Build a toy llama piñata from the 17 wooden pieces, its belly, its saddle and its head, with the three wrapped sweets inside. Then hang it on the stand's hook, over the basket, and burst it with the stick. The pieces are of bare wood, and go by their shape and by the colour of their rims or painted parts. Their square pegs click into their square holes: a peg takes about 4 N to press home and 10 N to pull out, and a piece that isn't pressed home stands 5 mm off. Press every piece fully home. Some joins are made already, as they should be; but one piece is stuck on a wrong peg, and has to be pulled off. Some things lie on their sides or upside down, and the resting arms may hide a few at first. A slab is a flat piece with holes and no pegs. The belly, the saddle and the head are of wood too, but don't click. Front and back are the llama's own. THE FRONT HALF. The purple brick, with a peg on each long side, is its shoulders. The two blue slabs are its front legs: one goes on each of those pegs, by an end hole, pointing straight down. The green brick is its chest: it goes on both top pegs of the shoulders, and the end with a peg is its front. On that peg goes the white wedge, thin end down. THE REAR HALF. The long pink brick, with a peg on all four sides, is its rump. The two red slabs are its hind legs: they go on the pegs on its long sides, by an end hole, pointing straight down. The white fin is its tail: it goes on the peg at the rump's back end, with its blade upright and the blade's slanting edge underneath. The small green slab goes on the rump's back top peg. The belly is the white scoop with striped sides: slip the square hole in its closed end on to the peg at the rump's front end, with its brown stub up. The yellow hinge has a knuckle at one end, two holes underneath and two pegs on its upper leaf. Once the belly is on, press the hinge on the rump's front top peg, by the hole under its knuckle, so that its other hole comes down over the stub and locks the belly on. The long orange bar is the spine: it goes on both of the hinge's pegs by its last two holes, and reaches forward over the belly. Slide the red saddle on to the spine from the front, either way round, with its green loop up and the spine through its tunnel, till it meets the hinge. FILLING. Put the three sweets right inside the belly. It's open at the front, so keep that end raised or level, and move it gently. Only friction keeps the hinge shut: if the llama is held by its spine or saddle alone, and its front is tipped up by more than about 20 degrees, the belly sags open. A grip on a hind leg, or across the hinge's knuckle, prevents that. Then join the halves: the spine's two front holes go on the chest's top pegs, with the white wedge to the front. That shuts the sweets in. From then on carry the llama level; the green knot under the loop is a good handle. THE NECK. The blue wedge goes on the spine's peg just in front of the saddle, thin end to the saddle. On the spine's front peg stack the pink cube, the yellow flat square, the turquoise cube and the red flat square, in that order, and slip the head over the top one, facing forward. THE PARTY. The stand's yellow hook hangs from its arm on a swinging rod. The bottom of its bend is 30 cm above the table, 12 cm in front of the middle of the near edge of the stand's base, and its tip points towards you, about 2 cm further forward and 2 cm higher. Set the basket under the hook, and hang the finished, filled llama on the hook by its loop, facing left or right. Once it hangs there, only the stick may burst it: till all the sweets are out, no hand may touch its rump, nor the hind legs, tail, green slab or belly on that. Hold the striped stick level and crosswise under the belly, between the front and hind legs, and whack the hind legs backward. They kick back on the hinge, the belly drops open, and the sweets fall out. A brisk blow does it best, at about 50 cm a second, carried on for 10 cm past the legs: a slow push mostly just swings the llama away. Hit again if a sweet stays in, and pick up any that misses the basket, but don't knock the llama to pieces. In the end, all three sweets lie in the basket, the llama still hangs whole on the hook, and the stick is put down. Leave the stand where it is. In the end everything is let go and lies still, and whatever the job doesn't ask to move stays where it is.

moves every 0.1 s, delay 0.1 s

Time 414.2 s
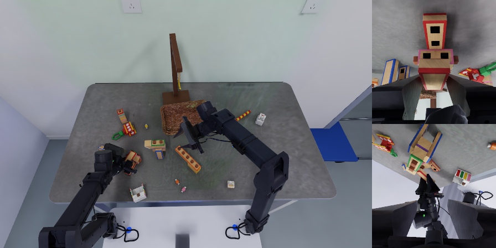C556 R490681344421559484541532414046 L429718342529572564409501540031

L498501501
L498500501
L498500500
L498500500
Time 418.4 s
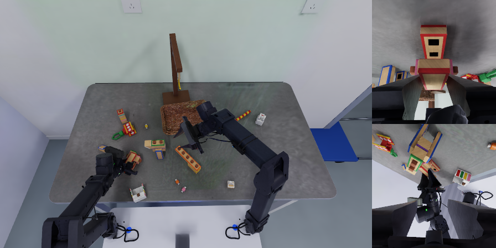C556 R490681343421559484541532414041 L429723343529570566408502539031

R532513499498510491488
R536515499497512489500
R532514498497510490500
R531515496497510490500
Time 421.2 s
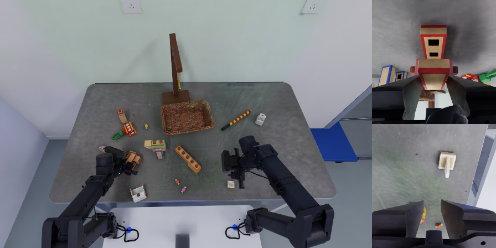C556 R546709321463593504493502400025 L429723342529570565408502539031

R503500500
R503500500
R503500500
R502500501
R502500501
R502500501
R502500501
R502500501
hold
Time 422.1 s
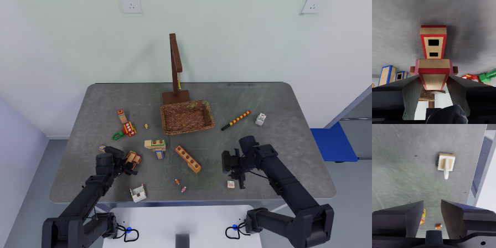C556 R546710321464593504493501400025 L429723342529570565408502539031

hold
hold
hold
R506506495499503498500
R511513489498504496500
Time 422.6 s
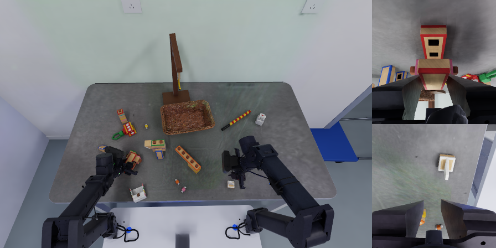C556 R547710321465594504493502400025 L429723342529570565408502539031

R513522485497505494500
R512524486498505494500
R510521490499505496500
R504518496500503498500
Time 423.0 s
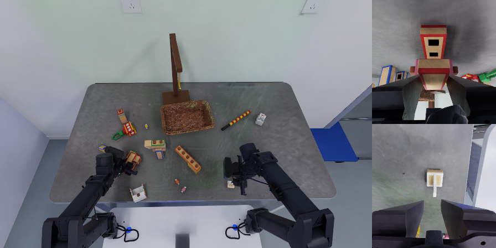C556 R551717315472596503487499401025 L429723342529570565408502539031

R500516499
R498514501500501499500
R498512500
R499510500
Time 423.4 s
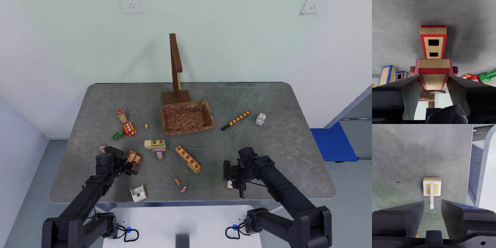C556 R551723315473596503485499401025 L429723342529570565408502539031

R499509500
R499508500
R499507500
R499506500
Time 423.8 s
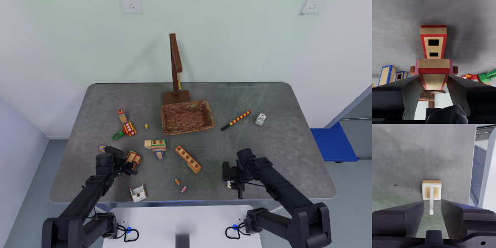C556 R551726315474596503485499401025 L429723342529570565408502539031

R499506500
R499504499500500500476
R499502499500500500476
R500501499500500500489
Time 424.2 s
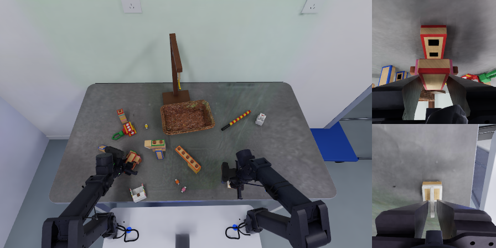C556 R550728315473596503485499401009 L429723342529570565408502539031

hold
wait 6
R500488501 L501490500
R499475502500499499496 L501480500499501499490
R496469505500493496496 L507477496494503496490
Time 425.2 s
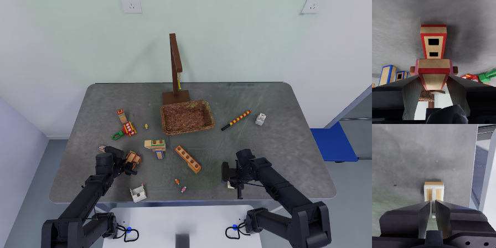C556 R550723316474596504485500401006 L429721342528572564408503538031

R494470506500488492496 L513477494491505494490
R493477508501484490496 L518485489487506491490
R492481509502483489496 L520491486484506489490
R490484510503483489496 L521492484483506488490
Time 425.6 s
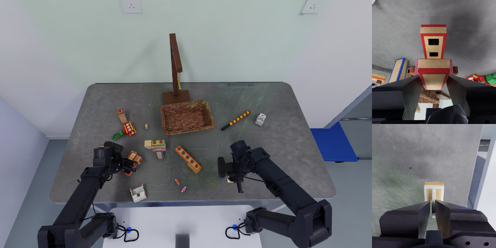C556 R547715318483598502500502400006 L432716339536577552410514541031

R489483510503483489496 L521491484483506488490
R487483510503483490496 L521488484483505488490
R486483510503482490496 L520486484483504488490
R485483509504482490496 L520483484483503487490
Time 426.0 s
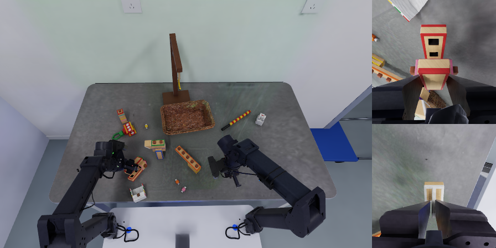C556 R542709322495600504523505403006 L438714333548582531415536539031

R484484508505482489496 L520482483483503487490
R483484507505483489496 L520479484483503486490
R482485507505483490496 L520477485483502486490
R480486506505483490496 L514483491475483488490
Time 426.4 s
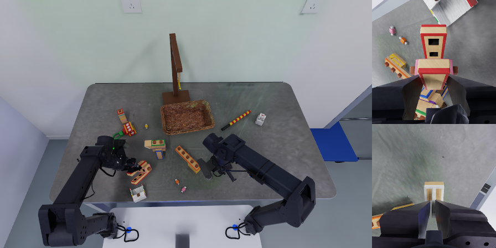C556 R535703325507599511546507411006 L444708328560579511422555530031

R479486505505483490496 L508490496466465491490
R478487504505483490496 L504495500461454493490
R477488503506482490496 L504495502460451493490
R476489502506482490496 L504495502460450493490
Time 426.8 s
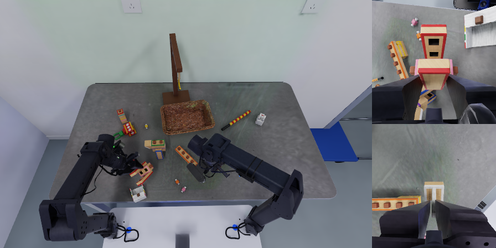C556 R524698326516596522567506426005 L446706325564577505430560461031

R475489501507483490496 L503496502459450494490
R474490499507483490496 L503496502459451494490
R473491498507483490496 L503496502459451494490
R471491496507483491496 L502496502459450494490
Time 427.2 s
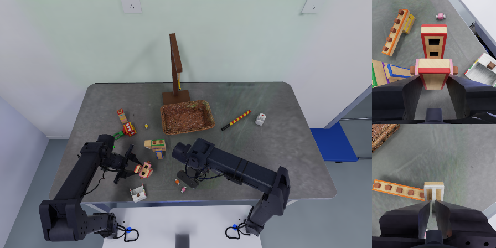C556 R515696325519592533581504441005 L447705324564577505469532411031

R471492495508483491496 L502496502459450494490
R470493493508483491496 L506492500470468494490
R470494492508483491496 L510487498481487493490
R469494490509483491496 L514480496485497491490
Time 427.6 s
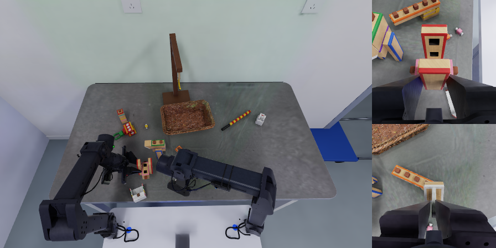C556 R504693322519586547592501461005 L449704324565576504518490402031

R469494488509483491496 L517477493484500489490
R469494485510483491496 L521474495482500487490
R469494483510483491496 L523473499481501487490
R472494484509485492496 L526481508486502488490
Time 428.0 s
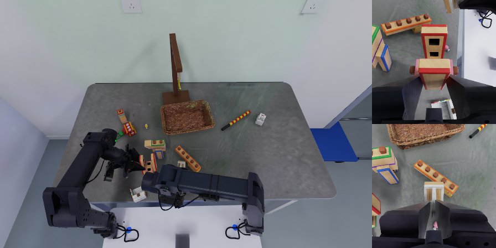C556 R492692316515578560598495482006 L455696324573567490516470406031

R478495486508488494496 L526489513490503490490
R483496489507490495496 L524494514493503491490
R487497492505493496496 L518494511495502493490
R490500498504494496496 L516495507497502494490
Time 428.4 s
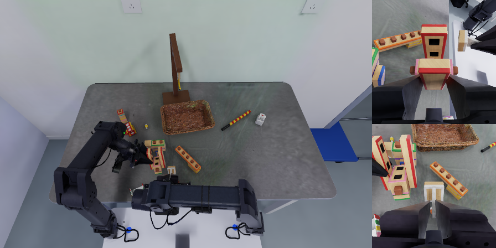C556 R484691310510572569599490496006 L463693330579558480508458409031

R493502503504495497496 L515496504498502495490
R493502504503496498496 L514497503498502495490
R494502504503497498496 L512497504499501496490
R495502503503497498496 L510497503499501496490
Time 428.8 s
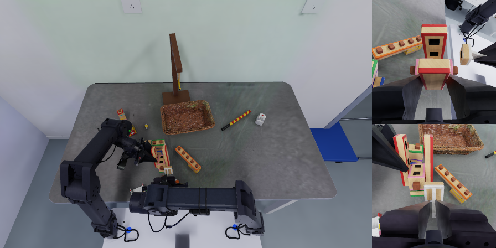C556 R481692310508569572599488501006 L467694332580555476503457410031

R495502503503497498496 L510497503499500496490
R495503503502497497496 L510497503499500496490
R495503503502497497496 L510497503499501496490
R496502502502498498496 L507496502498501496490
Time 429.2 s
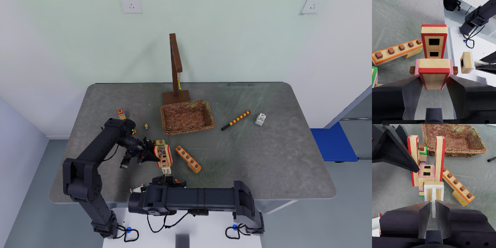C556 R479693311506568573599487503006 L470694333580554475501457410031

R498500502 L505496501498500496490
L503495500499499497490
L503495499499499497490
L502496499
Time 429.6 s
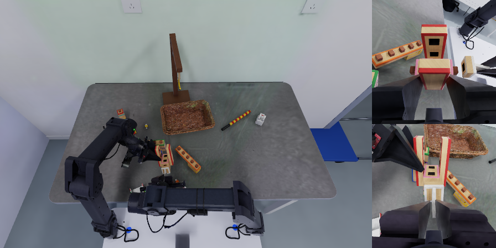C556 R479693311506567574599487504006 L471695333581553475501457410031

L502495499
L503495500
L502495500
L502495500
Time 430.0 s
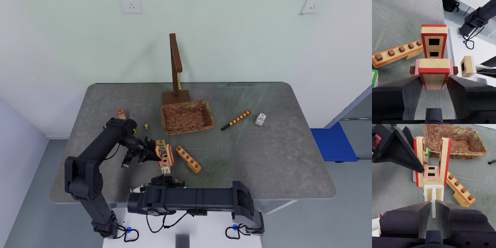C556 R479693311506567574599486504005 L471695333581553475501457410031

L503495499
L503495499
L502495500
L502495500
L502495499
L502495499
L502495499
L502495499
L502495500
L502496499
L501497499
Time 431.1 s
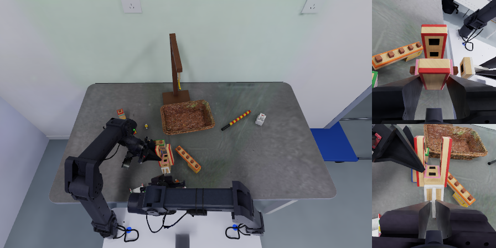C556 R479693312506566575599485504005 L471694333582552475500456410031

L501497500
L501498500
L501498500
L501498500
L501498500
L501498500
L501498500
L501498500
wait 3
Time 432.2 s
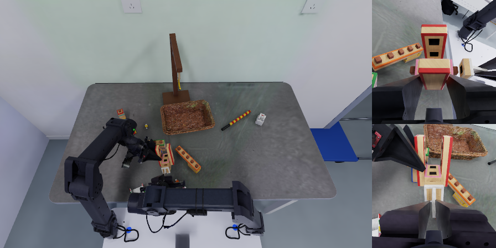C556 R479693312506566575599485504006 L471694333582551475500456410031

hold
hold
R499501501501501502496
R498502502502501503496
R498502502501501503496
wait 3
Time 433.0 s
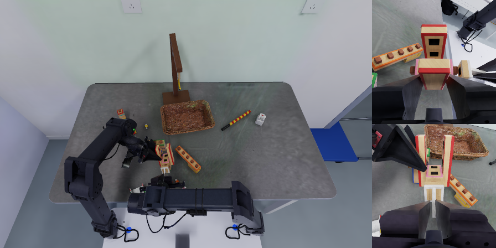C556 R478694312506566575599487504005 L471694333582551475500456410031

hold
hold
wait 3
R501500500
R502500500
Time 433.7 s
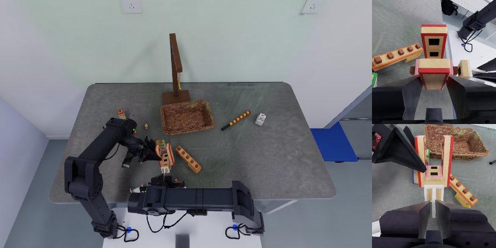C556 R478694312505566575599488504005 L471694333582551475500456410031

R501500500
hold
R500501501
R500501502
R500501503
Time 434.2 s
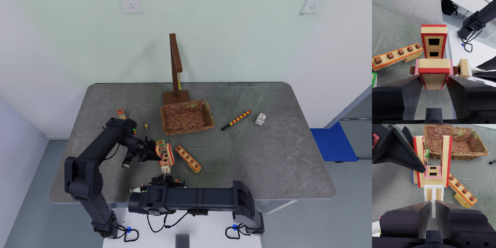C556 R479694312505566575599488503006 L471694333582551475500456410031

R500501503
R499501502
R499502502
R500502503
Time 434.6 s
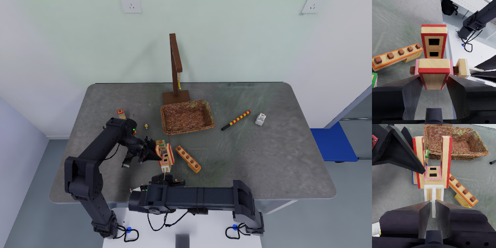C556 R479694313505566575599489503006 L471694333582551475500456410031

R500502503
R501501502
hold
hold
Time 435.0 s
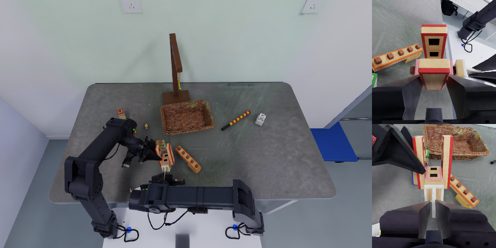C556 R478695314505566575599489503006 L471693333582551475500456410031

hold
R501501504501501498496 L500499497498501500490
R502502508 L501498494497501500490
R504503512501502498496 L502497492496501500490
R505504515501503499496 L503496489495501500490
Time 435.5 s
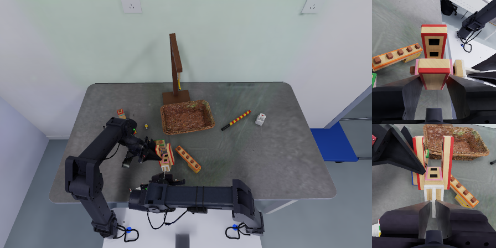C556 R478695314505566575599488503005 L471693333582551474500455411031

R505503513501503499496 L503496490495501500490
R504502511502503499496 L502495490495501499490
R505502512502503499496 L502495490494501499490
R505501512502503499496 L502495490494500499490
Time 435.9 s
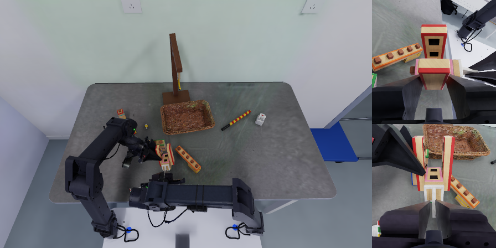C556 R478695315506566575599488503005 L471694333582551474500456410031

R505501512502502499496 L502495489494500499490
R504500508 L502496492496500499490
R502499506502501499496 L501496494497500499490
R502499503 L500497496498500500490
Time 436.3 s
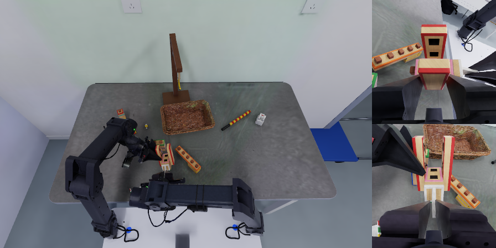C556 R478696316505566575599489503005 L471694333582551474500456410031

R501498501501500499496 L499498498499500500490
R500498499 L499499500500500500490
hold
hold
hold
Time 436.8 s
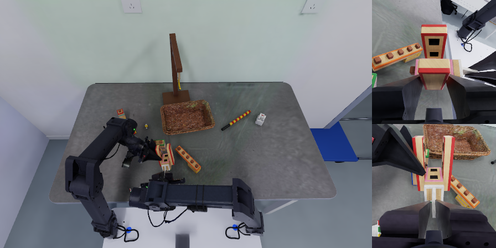C556 R478696315506566575599488503005 L471694333582551474500456410031

hold
hold
hold
hold
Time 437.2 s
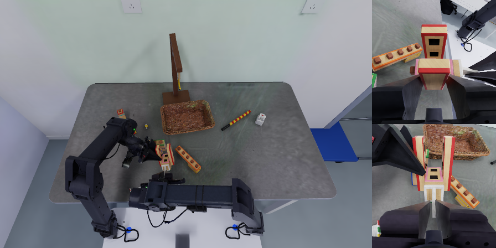C556 R478695315506566575599488503005 L471694333582551474499456410031

R500499501500500500516
R500499500500500500516
R500500500500500500512
hold
R498501499
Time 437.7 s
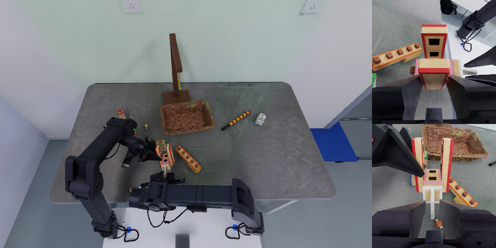C556 R479695316507565576599487503020 L471694333582551474499456410031

R498501499
R499501499
R497494491
R496486482
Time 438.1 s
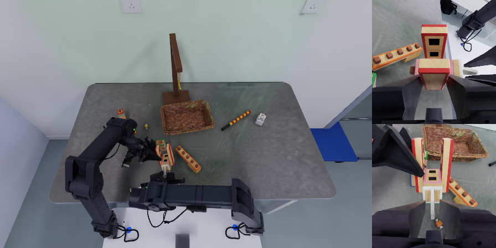C556 R479695315507565576599487502020 L471694333582551474499456410031

R495477481498496507500
R497472486497493511500
R496473498497491515540
R493478504498489516540
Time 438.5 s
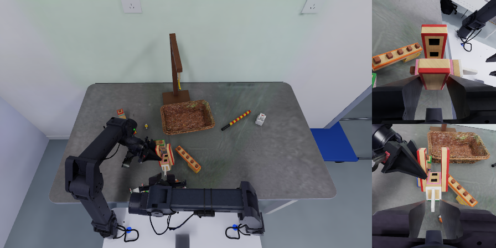C556 R478685310497566575600496508027 L471694333582551474499456410031

R491490506499490515540
R490496506501490515528
R491504505502491513516
R491506505502491513505
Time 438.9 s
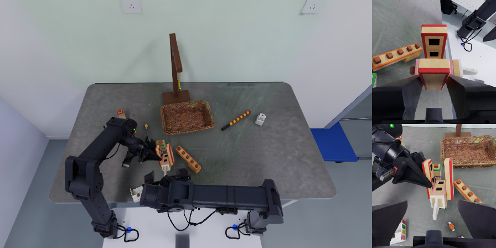C556 R479682313478563575598511519079 L471694333582551474499456410031

R493509504503492512500
R495510504503492512500
R498511503504493511500
R500511503505493511500
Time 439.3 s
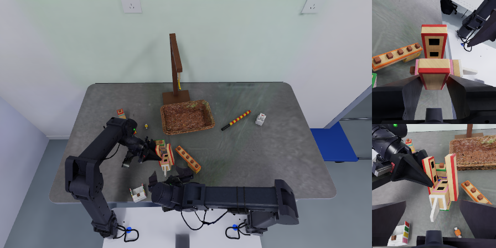C556 R480688315466557575594521527081 L471694333582551474499456410031

R502511501505494511500
R504510501505494512500
R507508501506494512500
R509507501507494512500
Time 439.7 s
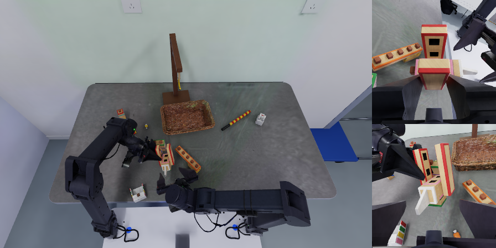C556 R484695316457549576590527534081 L471694333582551474499456410031

R503500500504495509500
R498494500502497506500
R498495500501499503500
R498495501
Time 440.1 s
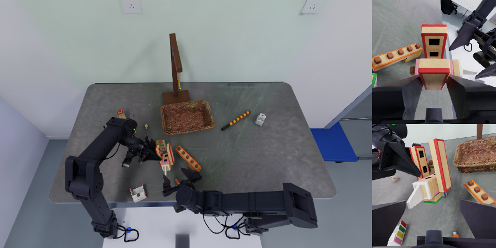C556 R486698316450542575586532539081 L471694333582551474500456410031

R498495501 L500496499496498501490
R498496501 L500493498492496502490
R499496501 L501489497487493503490
R499496501 L502486496484492503490
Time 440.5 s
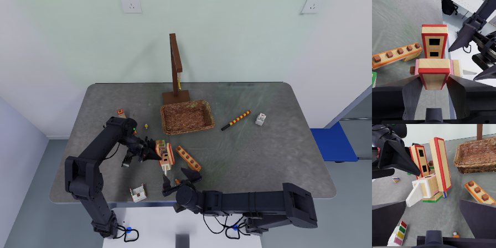C556 R486697316450542576586532539081 L471692333582552474503451413031

R498496500 L503485496482491504490
R498496499 L503485495481491504490
R498496500 L503487495481490503490
R497496499 L503489495481490503490
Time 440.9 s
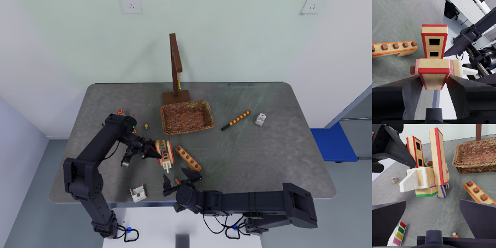C556 R487697316451542576587532539081 L472687332581551472515435425031

R497496499 L504494496481491504490
R497496499 L504497496481491504490
R497496499 L504502496480491504490
R497496499 L504505496480490504490
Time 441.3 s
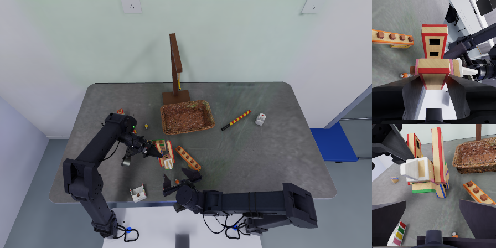C556 R487697316451542576587532539081 L473685331582550471527423443031

R497497499 L504508496481491504490
R498498499 L504508498484492503490
L504507499487494502490
L503507498488494502490
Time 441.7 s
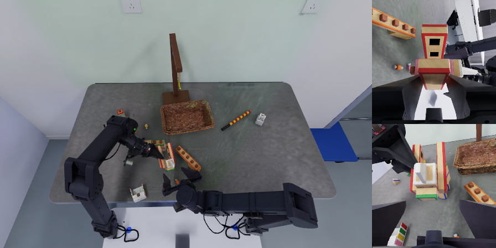C556 R486697316450541576586533539081 L473688330582549469536415462031

L503507498488494502490
L503506498488494502490
L504504498490496501490
L503502499494497499490
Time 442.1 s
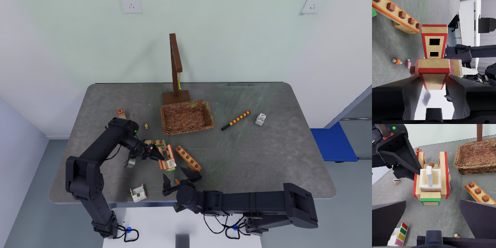C556 R486697316449541576586533539081 L474691330581548468542413476031

L503500500496498498490
L502499500498499498490
L502498500
L502499500
